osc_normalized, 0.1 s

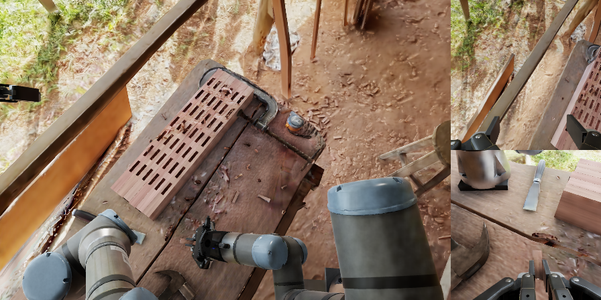R 120 93 48, 9 69 -72, 100 -7 6, 14. L 371 467 413, 45 -1 -89, 2 -100 2, 88. Camera 41 0 1004, 37 1 -93, 7 -100 2

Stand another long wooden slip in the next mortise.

[0.089, 0.046, 0.077, -0.025, -0.078, 0.081, 0.99, 0.000, 0.000, 0.000, 0.000, 0.000, 0.000, -1.00]
